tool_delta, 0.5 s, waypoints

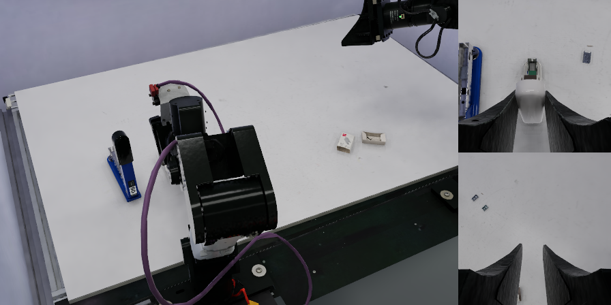R 275 544 990, -84 36 41, 51 26 82, 25. L -121 662 759, -37 35 86, 91 -3 40, 28. Camera 755, 0 67 74, 100 0 0

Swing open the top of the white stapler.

R501499499500500501501 L498491500505500501472
